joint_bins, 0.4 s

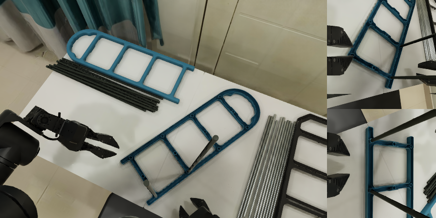R joints -34 -62 95 -140 -55 33 -33, 186 -45 69, 29 50 -81, 86 -50 0, 35. L joints 36 36 22 -117 -9 -10 -76, 242 256 113, 17 -65 -74, -98 -3 -20, 17. Camera 150 28 888, 35 16 -92, 42 -91 0

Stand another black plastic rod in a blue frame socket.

128 128 128 128 128 128 128 82 123 137 137 132 111 125 134 40
